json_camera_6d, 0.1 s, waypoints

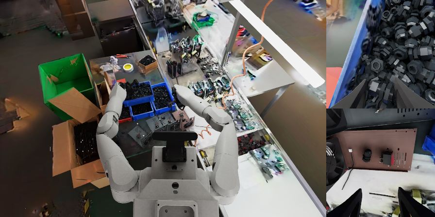R 149 -9 1594, 21 63 75, -35 -66 66, 49. L -266 -167 1686, 32 1 95, 55 82 -19, 38. Camera 1475, -2 -55 -84
{"right": {"position": [0.149, -0.009, 1.594], "rotation": [-0.911, 0.405, -0.081, -0.354, -0.665, 0.658], "gripper": 0.049}, "left": {"position": [-0.266, -0.167, 1.686], "rotation": [0.774, -0.578, -0.259, 0.546, 0.816, -0.190], "gripper": 0.038}}

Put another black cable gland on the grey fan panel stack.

{"right": {"position": [0.150, -0.010, 1.594], "rotation": [-0.910, 0.407, -0.083, -0.357, -0.663, 0.659], "gripper": 0.050}, "left": {"position": [-0.283, -0.182, 1.647], "rotation": [0.768, -0.586, -0.257, 0.554, 0.810, -0.192], "gripper": 0.000}}
